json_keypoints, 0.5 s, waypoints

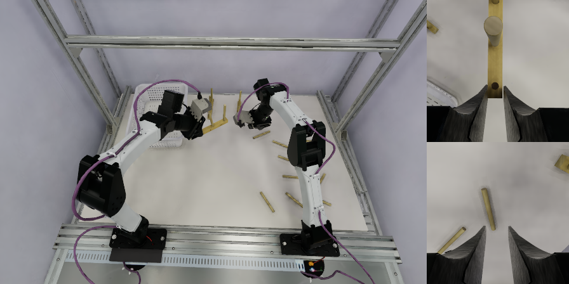R 488 -152 81, 9 25 -96, 92 34 18, 26. L 364 99 195, 45 -64 -63, -82 -57 0, 18. Camera -181 15 928, 56 3 -83, 4 -100 -1
{"right": {"points": [476.3, -182.4, 196.2, 466.6, -160.2, 76.5, 508.7, -144.6, 84.6]}, "left": {"points": [310.5, 175.3, 270.7, 348.5, 87.9, 195.3, 379.3, 109.5, 195.2]}}

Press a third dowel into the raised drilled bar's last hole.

{"right": {"points": [482.3, -170.0, 183.3, 467.5, -172.9, 62.0, 508.4, -152.0, 65.3]}, "left": {"points": [310.5, 175.2, 270.7, 355.7, 92.9, 195.4, 372.0, 104.3, 195.3]}}
